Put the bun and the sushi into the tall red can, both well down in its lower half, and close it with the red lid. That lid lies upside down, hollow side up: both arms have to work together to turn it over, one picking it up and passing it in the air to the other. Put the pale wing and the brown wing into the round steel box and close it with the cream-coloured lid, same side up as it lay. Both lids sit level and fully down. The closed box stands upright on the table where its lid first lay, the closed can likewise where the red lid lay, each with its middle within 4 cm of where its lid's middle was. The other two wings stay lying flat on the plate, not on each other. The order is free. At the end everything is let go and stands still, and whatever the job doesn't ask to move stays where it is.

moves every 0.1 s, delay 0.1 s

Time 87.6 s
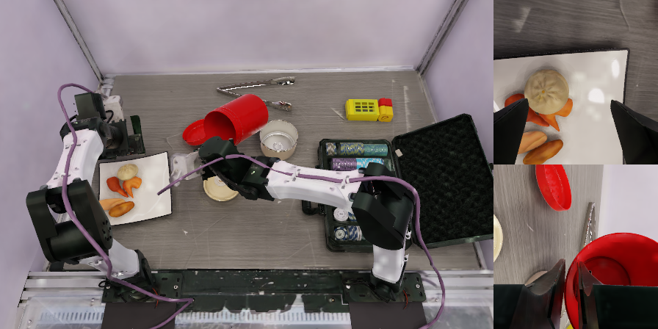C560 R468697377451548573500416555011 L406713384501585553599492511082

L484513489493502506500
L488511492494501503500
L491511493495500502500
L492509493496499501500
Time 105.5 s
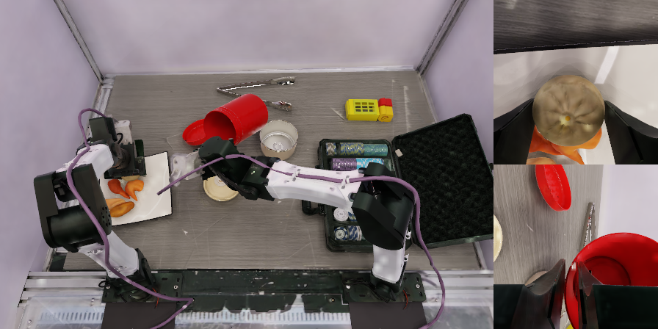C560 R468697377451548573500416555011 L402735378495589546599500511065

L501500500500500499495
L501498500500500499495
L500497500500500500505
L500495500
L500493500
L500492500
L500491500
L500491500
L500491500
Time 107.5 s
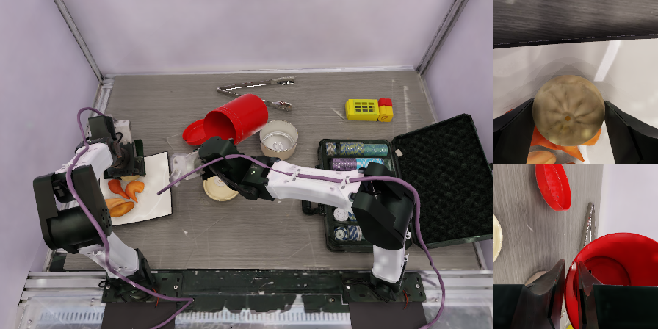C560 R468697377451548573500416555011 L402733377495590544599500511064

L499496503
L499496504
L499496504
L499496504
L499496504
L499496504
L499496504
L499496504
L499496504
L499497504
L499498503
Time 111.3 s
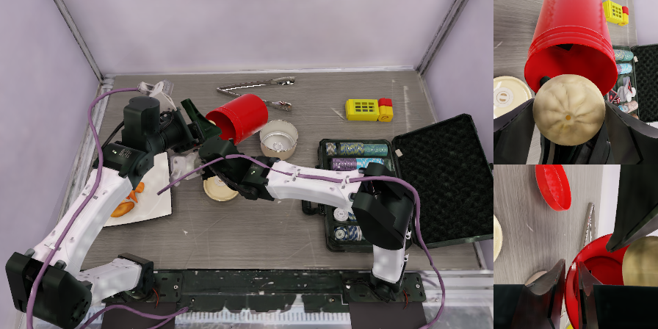C560 R468697377451548573500416555011 L468677375553544573574434486064

L506507508
L506512505
L505514504
L505515503
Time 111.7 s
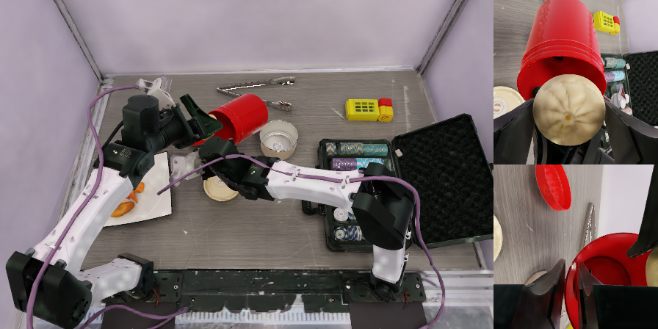C560 R468697377451548573500416555011 L469675377553540575573433485064

L505514503
L505514503
L505514503
L505514503
L505514503
L504513503
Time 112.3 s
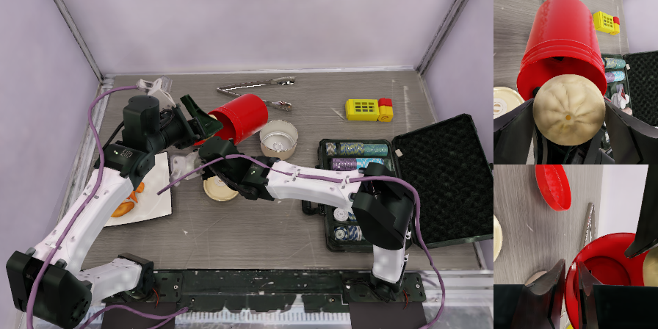C560 R468697377451548573500416555011 L469675377553540575572433485064

L503509503
L502504502
hold
hold
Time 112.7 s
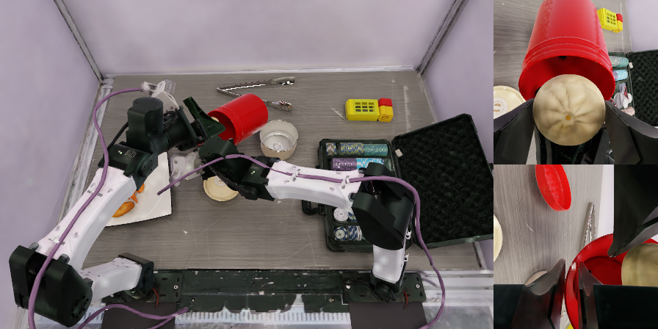C560 R468697377451548573500416555011 L470678377553541574573433485064

hold
hold
hold
L500502500
L500502500
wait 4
L501502502
L503504503
L506507507500501501500
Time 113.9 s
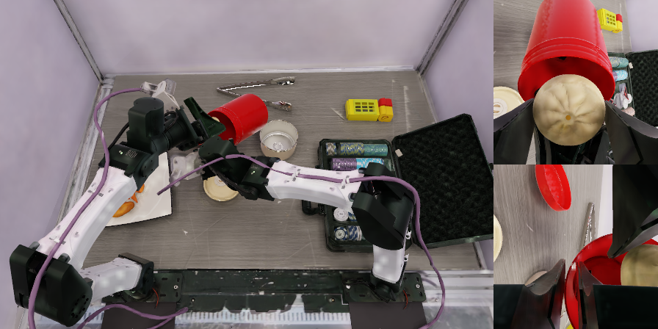C560 R468697377451548573500416555011 L470678378553541574573433485064

L509510509
L510510511
L509508511
L507504509
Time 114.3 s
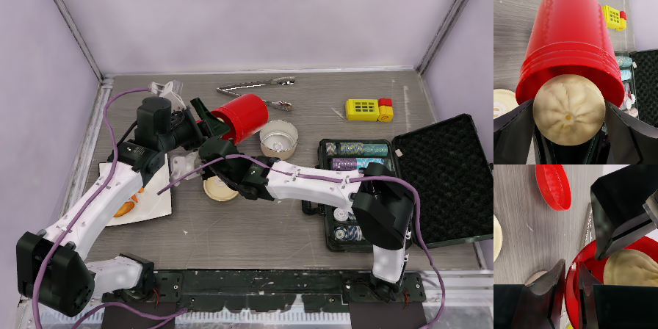C560 R468697377451548573500416555011 L473682380554543573573433485064

L505501508
L503499506
L502499505
L502499503
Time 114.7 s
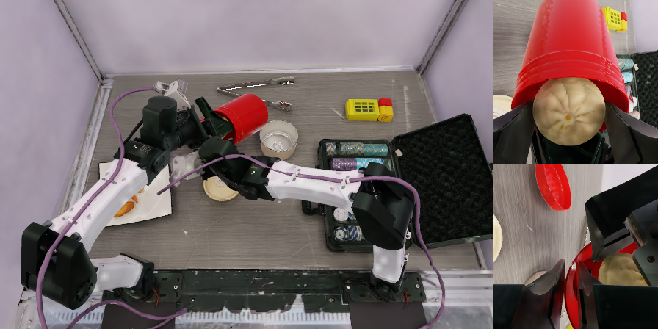C560 R468697377451548573500416555011 L475684382554542573573434485064

L501499502
hold
hold
hold
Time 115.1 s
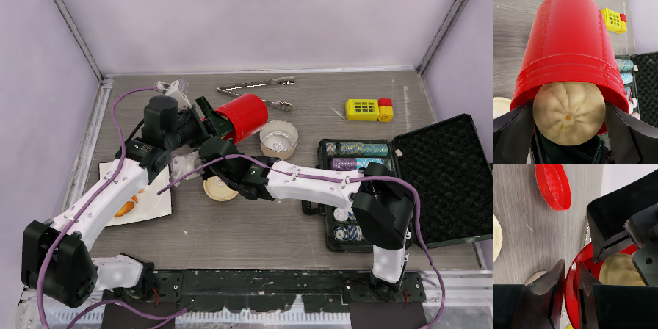C560 R468697377451548573500416555011 L475684383554542573573434484064

hold
L500500501500500500514
L500500501500500500508
L500500501500500500506
hold
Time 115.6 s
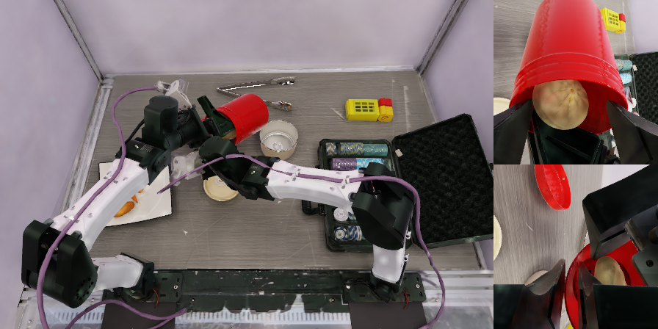C560 R468697377451548573500416555011 L475684383554541573573433484073

hold
hold
hold
hold
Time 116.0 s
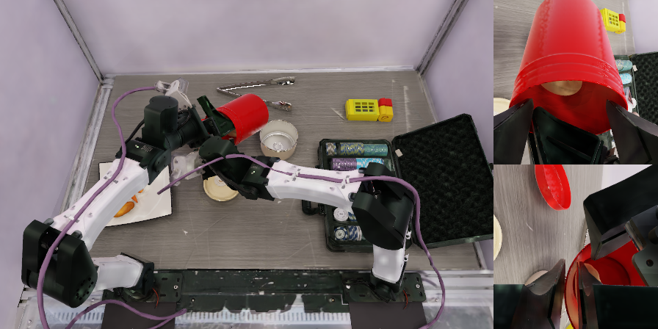C560 R468697377451548573500416555011 L475684383554541573573433484073

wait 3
L497498499
L496497497
L492492492
L488488487
L481479481
L475471477
L473465476
L474460476501503500500
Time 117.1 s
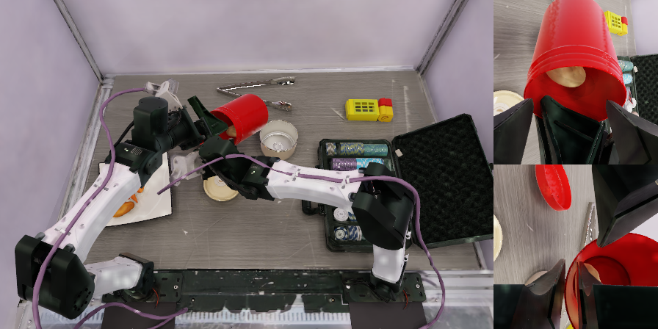C560 R468697377451548573500416555011 L469680380551542575574433487073

L480464479501504500500
L486472480500505500500
R507498496498501503490 L494491488497508504495
R513497491497502505490 L498505497495510508495
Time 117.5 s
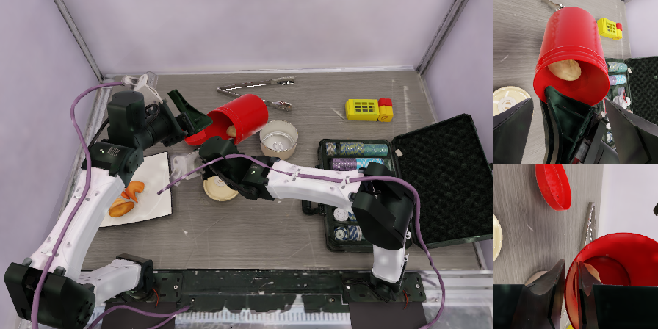C560 R468697377451548573500416555011 L462671377550541576574434487072

R534491481491506514490 L499526517491517517483
R553482473486510522490 L498546532488524524486
R562470476480514533490 L497560544485532528476
R563461485476518541490 L496568545483538529485
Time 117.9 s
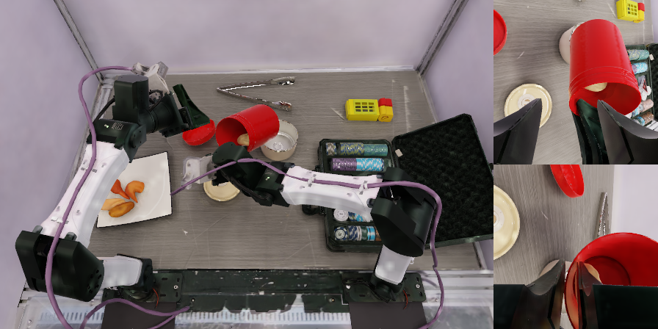C560 R477696371449549571510422561011 L461679386551556565581444484053

R554467501471520544490 L495566539484542524484
R548482510467519542490 L495557534485543519494
R533494518463516541490 L495546524487540512500
R522499522461513541490 L496538515487536507500
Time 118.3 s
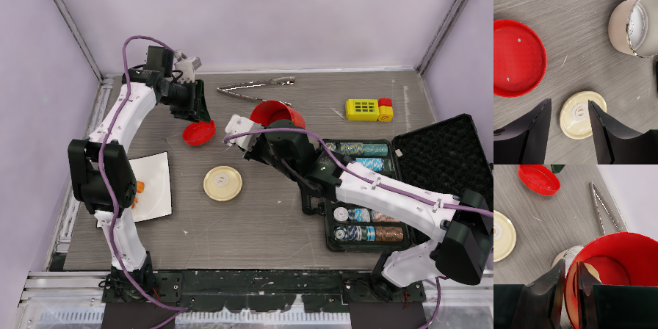C560 R494678373444537574554449567011 L459704406550579536585462464036

R511494529461511543490 L497524501488529502500
R503482535463510546490 L498513493489523499500
R493473541466509546490 L499502486490516497500
R489475543467507545490 L501496484492511496500
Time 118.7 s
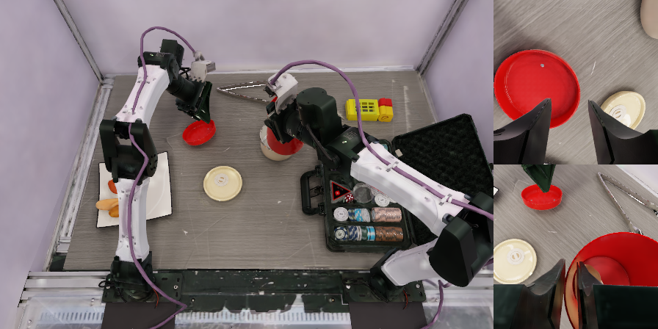C560 R502674385441537571576497565011 L458716415551585517576465446036

R487479538471504539490 L502493482492508496500
R487480533476503534490 L502493483493506496500
R489482523482501527490 L503492486494504495500
R490482517487500522490 L503493485494503495500
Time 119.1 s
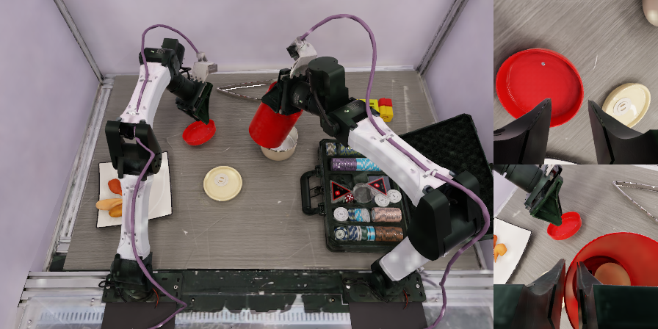C560 R501670397435534568576539552011 L457716414551585511573464442036

R493485511491499516490 L503492486495502495500
R495488510494499512490 L503492488495502495500
R497491508497499508490 L503492488496502495500
R498494507498499506490 L503492488496502495500
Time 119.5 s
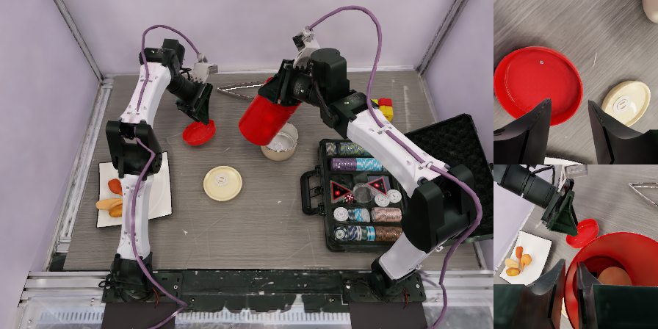C560 R499667400432531566571552548011 L457717413551586510573464442036

R499495507499499505490 L503492489496501495500
R499496507499499504490 L504492489496501495500
R500496507499500504490 L503492489496501495500
R500496507499500503490 L503492489496501495500
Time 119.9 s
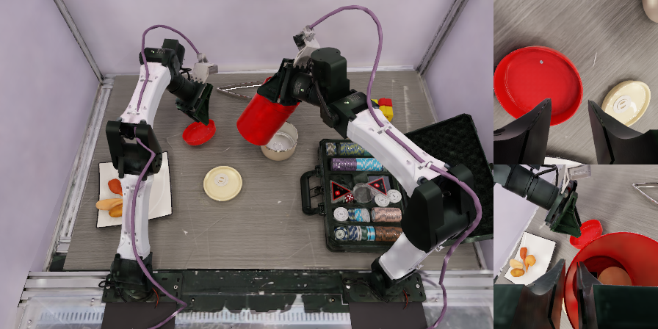C560 R499666400431530566569554548011 L457717413551586510572464441036

R500496507499500503490 L504492488496501495500
R500496507500500503490 L504492488496501495500
R500497507 L503492489496501495500
R500497507 L504490489496501495500
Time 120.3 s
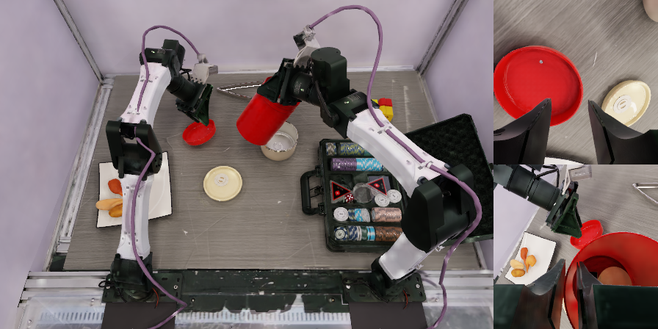C560 R499666400431530566569555547011 L457717413551586509572463442036

R500498507 L504489490496501495500
R501498507 L504489490496501495500
R501498507 L504489490496501495500
R501498507 L504491489496501495500
R501498507 L504492488496501495500
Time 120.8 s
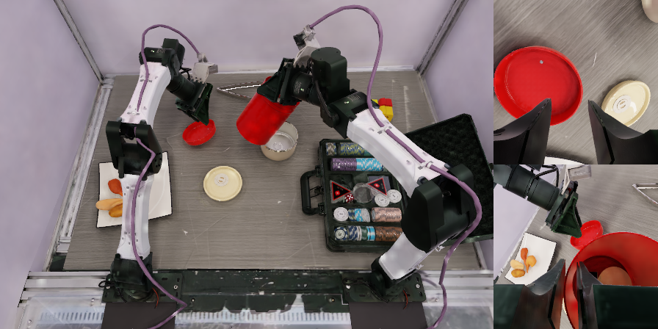C560 R499666400431530566569554548011 L457716413551585510572463441036

R501498507 L503493490496501496500
R501498507 L502494490496501496500
R501498507 L502494490496501496500
R501498507 L502494491497501496500
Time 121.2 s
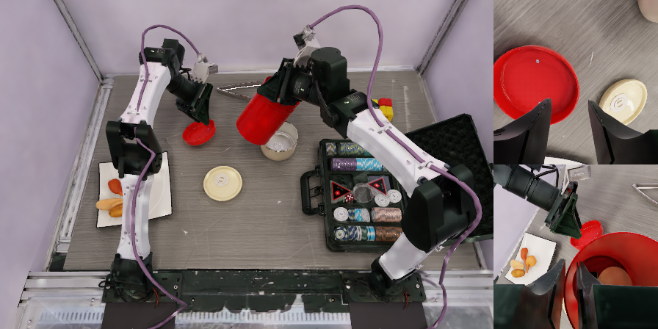C560 R499666400431530566569555548011 L458716413552585509572462442036

R500498506 L502494491497501497500
R499498504 L502494491497501497500
R498497501 L501494491497501497500
R498496500 L501494492497501497500
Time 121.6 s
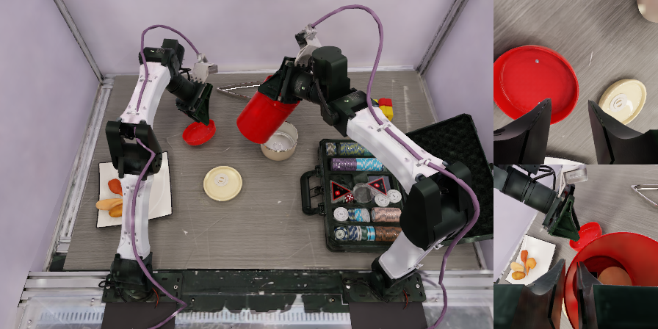C560 R499666402431530566569556546011 L458716413552585509572462442036

R499496500 L502494491497501497500
R499496500 L502494491497501497500
R499498500 L502494492497501497500
L502494492497501497500
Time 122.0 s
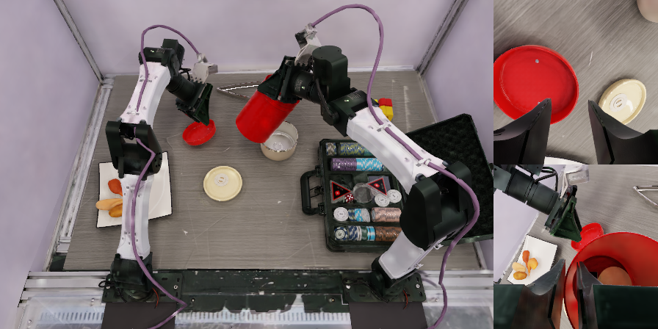C560 R499666402431529566568556547011 L458716413552585509572462442036

L502494492497501497500
L502494492497501497500
L503497491497501497500
L503501491498501497500
L505509491
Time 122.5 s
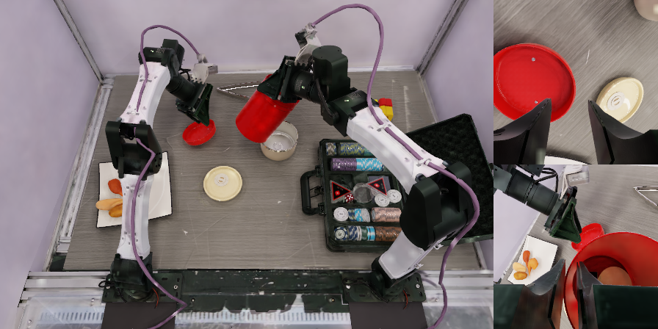C560 R499665401430529566568556547011 L458716412553584507571460442036

L506514490
L507508494503500498500
L509498499507500498500
L509491503509500498500
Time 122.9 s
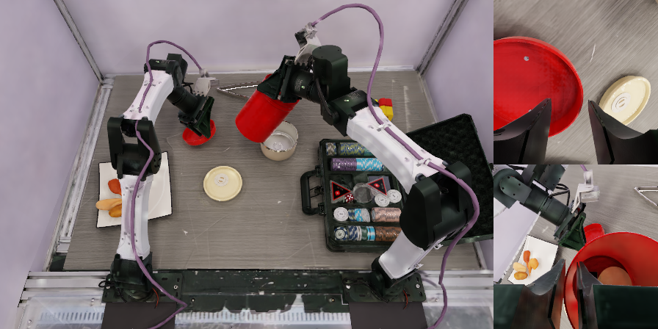C560 R499665402430529566568556547011 L458726407553585500571455446036

L510490502508500498500
L510490501507500498500
L510491499505500498500
L510490498504500498500
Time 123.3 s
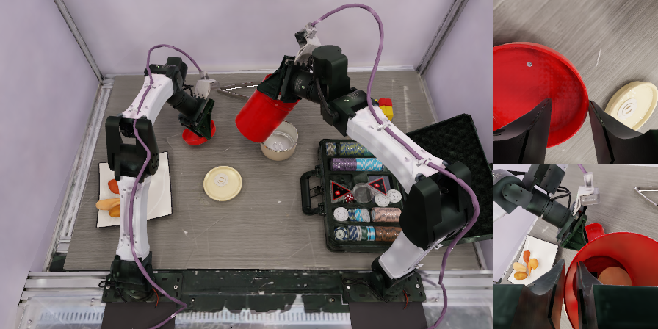C560 R499665402430529566568556547011 L458728408554584503571457444036

L510488498504500499500
L510486497504500499500
L510486497504500499500
L509486497503500499500
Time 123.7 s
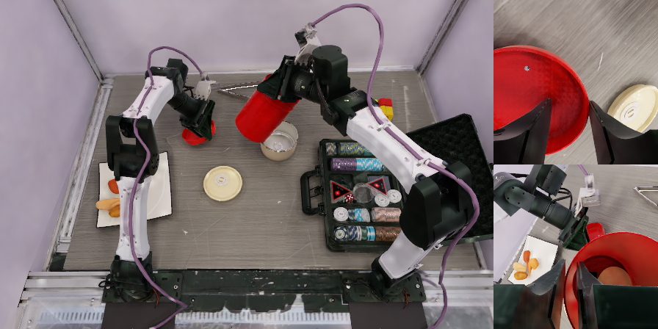C560 R499665402430529566568556547011 L458730408554584504571458444036

L509486497
L508485496
L508485496
L508485496
L508486496
L508486496
